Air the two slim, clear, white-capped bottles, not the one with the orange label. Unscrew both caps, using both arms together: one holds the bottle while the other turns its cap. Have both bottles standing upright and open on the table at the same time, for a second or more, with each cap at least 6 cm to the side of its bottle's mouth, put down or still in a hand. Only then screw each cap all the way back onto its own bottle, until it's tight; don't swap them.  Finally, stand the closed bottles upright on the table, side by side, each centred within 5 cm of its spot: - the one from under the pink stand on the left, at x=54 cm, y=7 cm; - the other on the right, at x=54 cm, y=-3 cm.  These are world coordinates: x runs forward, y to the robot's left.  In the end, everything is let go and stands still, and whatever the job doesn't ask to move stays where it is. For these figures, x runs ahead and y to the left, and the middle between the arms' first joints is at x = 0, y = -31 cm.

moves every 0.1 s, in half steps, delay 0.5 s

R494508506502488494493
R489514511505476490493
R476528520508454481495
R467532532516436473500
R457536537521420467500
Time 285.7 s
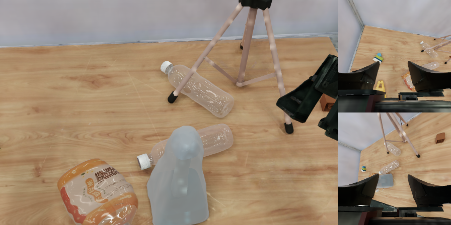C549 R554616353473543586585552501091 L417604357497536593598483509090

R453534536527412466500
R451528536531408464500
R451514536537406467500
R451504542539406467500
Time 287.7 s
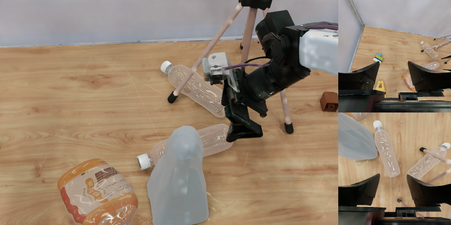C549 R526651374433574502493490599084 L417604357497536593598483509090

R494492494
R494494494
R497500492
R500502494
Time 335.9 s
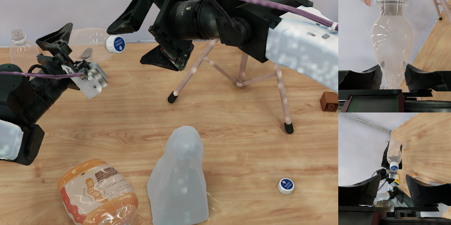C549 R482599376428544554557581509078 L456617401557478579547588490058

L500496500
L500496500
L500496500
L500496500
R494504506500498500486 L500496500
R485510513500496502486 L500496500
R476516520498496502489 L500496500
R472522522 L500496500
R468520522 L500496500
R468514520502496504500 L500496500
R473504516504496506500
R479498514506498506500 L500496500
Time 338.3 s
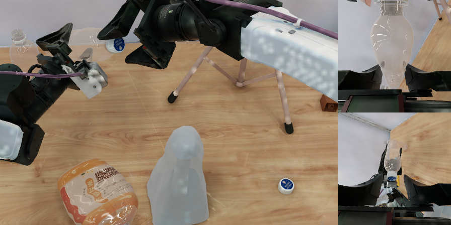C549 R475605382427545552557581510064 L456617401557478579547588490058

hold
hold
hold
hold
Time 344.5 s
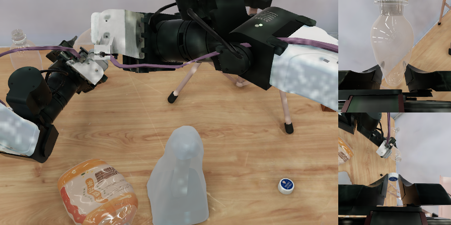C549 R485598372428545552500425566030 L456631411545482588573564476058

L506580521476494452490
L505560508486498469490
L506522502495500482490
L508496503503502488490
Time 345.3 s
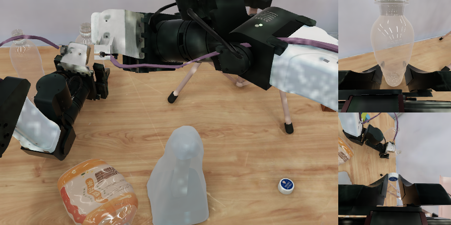C549 R485598372428545552500425566030 L454655423525493597597504475058

L508494499
L508494499
L506494498
L506494498
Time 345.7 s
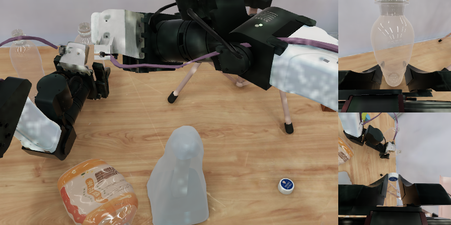C549 R485598372428545552500425566030 L455655423525492597597501475058

L504494500
L502496500
L500496500
hold
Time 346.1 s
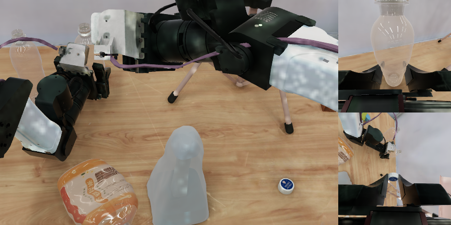C549 R485598372428546552500425566030 L455655423525491597597501475058

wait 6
L498498500500500500519
L498498500500500500519
L498498500500500500518
hold
hold
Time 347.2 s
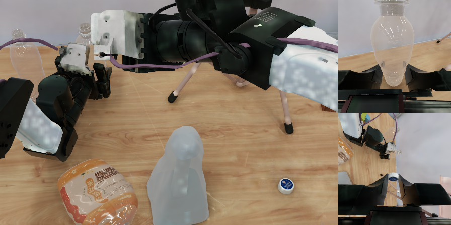C549 R485598372428546552500425566030 L456654423525491596597500475058

hold
hold
hold
hold
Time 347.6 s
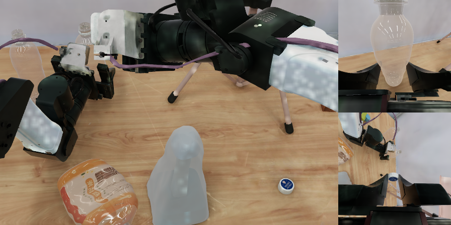C549 R485598372428546552500425566030 L456654423525491596597500475075

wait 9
L502498500500500500460
L502500500500500500460
L500500500500500500460
L498498500500500500460
L500500500500500500460
L500500500500500500460
L502490500
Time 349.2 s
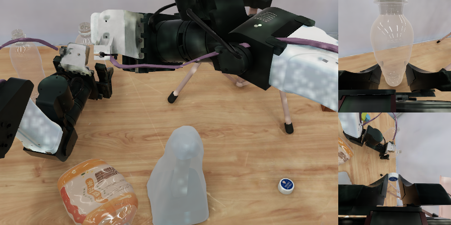C549 R485598372428546552500425566030 L456654423525491596597500475062

L500480500
L499446492507502511490
L497410482512502521490
L497390466525506542490
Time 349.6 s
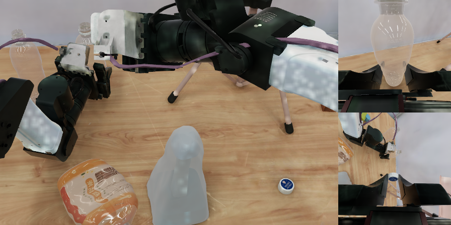C549 R485598372428546552500425566030 L456654423525491596597500475058

L498388454536508559490
L496412448540508573490
L498436444542508579490
L498440444546508582490
L498430444550510584490
R492504503502500498490 L496418444554510582490
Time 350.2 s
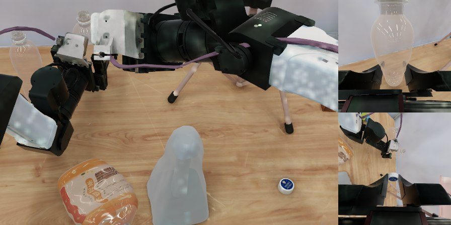C549 R485598372428546552500425566030 L455642420528486595596510474058

R483506507506498496490 L492414445554510580490
R473510512509498493490 L494426451549508570490
R467512517511498491490 L495442458541506561490
R469504516511498493490 L498468470529504546490
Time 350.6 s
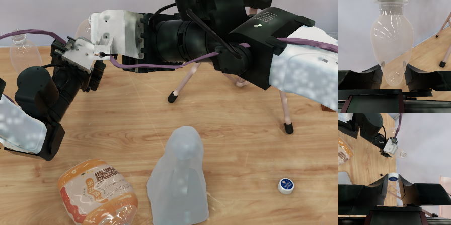C549 R485598372428546552500425566030 L456633412539481590585545473058

R471488510512498497490 L498486478519502536490
R481472507512500501490 L495500488510498525490
R488466505512500503490 L492510493503498516490
R490466503510500505490 L490514497499496510490
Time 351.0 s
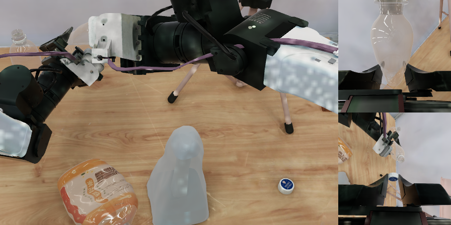C549 R483601374428547551498425566030 L456620405551476582564575483058

R492472501508500503490 L490516497497496508490
R492474501506500502490 L490516499496496506490
R492476501506502502490 L490516499496496506490
R492478499 L490514499496496504490
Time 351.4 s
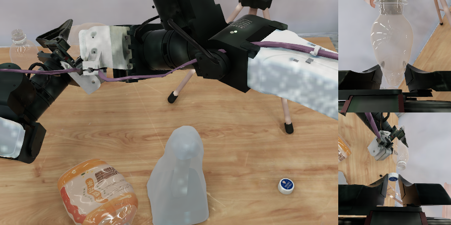C549 R481604375429549551494424564029 L457615402557474578551585491058

R494490498 L492510499
L496506500
hold
hold
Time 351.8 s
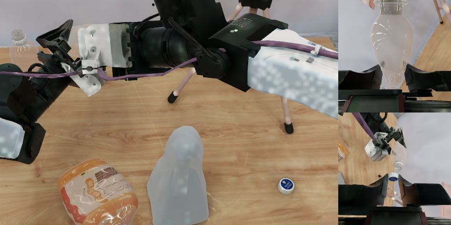C549 R480602376429547552494422563029 L456615402558475578549586491058

hold
hold
R495504508
R489508513498498500490
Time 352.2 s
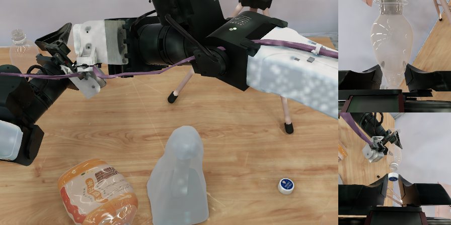C549 R479600375429546553495421561029 L456617401557477579548587490058

R485510517
R485512515
R491510509
R493504508
R498498506
R498494504
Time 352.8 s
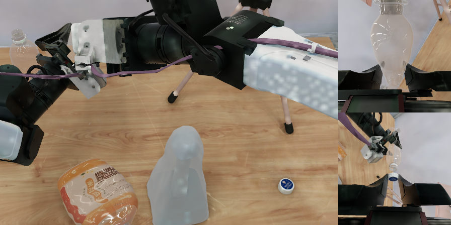C549 R478601376429546553495421561029 L456617401557477579548587490058

R500496502
R502496502
R502496502
R502496502
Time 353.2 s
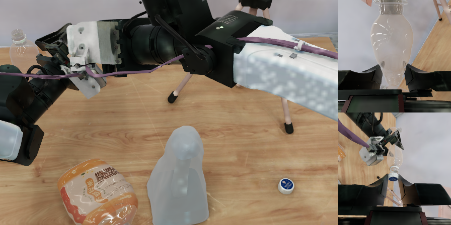C549 R477603378430547553494422562029 L456617401557477579548587490058

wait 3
R494500500
R492502503
R490504505
R487504507
R487506507
R487504509
R487508509
R487514509
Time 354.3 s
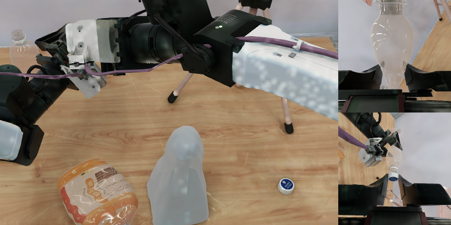C549 R476602378429546553494421561029 L455617401557477579548587490058

R489518507 L506498498
R491518507 L510498497
R496512506 L508498497
R500510504 L506498498
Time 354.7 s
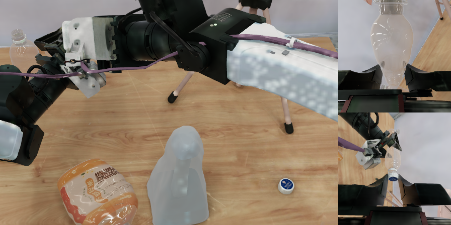C549 R474602380429546553495421561029 L455617402556477580548587491058

R500510504 L504498498
R500510504 L504498498
R500510504 L506498498
R500510504 L504498498
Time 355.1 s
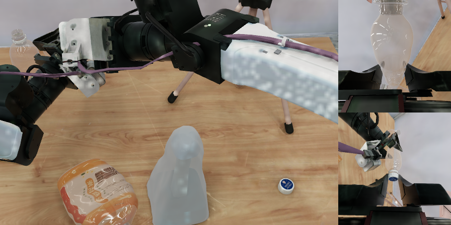C549 R473604381428546552494421561029 L454617402555477580549587491058

R500510504 L504498498
R500510504
R500510502 L504498498
R500510502 L504498498
R500508500 L506498498
R500508500 L506496498
R500508500 L506496496
R500508500 L506496496
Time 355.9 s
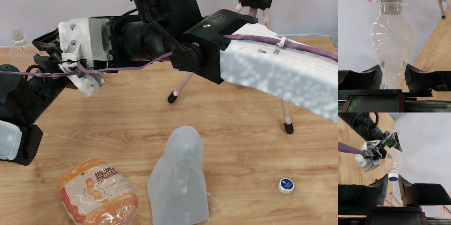C549 R473604381428546553494421561029 L454617402555477580549587491058

R500508500 L506496498
R500506500 L506496498
R500508500 L506496498
R500506500 L506496498
R500506498 L504494498
R500506500473516516490 L504494498
R500504502449530534490 L504494498
R500502504415550560490 L504494498
R502502502392564578490 L508494497
R504502498377572591490 L510494497
R504502498368576598490 L512494495
R504502496366578600490 L510494497
